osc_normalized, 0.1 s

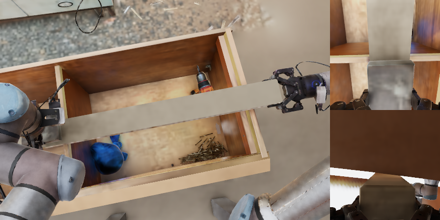R 469 -379 443, -3 100 -4, -99 -3 -10, 78. L 440 343 489, -2 26 -97, -100 -3 1, 68. Camera 292 -15 1229, 21 -3 -98, -14 -99 0

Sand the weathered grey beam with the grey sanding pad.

[-0.021, 0.000, 0.017, 0.007, -0.140, 0.007, -0.11, -0.026, -0.002, 0.023, 0.000, 0.000, 0.000, -0.09]
